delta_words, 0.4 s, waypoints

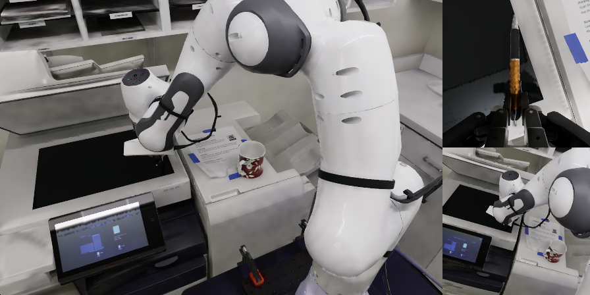R -208 651 758, -1 97 25, 100 -1 4, 15. Camera 710, 0 63 78, 100 0 0

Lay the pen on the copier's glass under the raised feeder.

R left 44 down 13 near 14 tipaway 1 close 15
